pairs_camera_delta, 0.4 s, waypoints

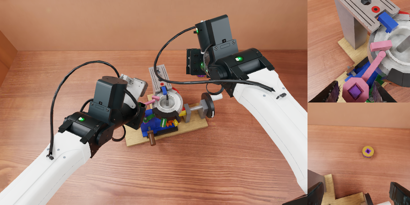R 149 -128 610, 5 -30 95, 100 -1 -6, 70. L -46 10 635, 38 -18 91, 88 38 -29, 36. Camera 754, -6 -49 -87

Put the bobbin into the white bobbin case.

R: position x=+39 y=-16 z=+86 rotation rx=-2.8 ry=-5.4 rz=-12.2 | L: position x=-17 y=+5 z=-36 rotation rx=-0.1 ry=-0.2 rz=-0.1 grip=+1
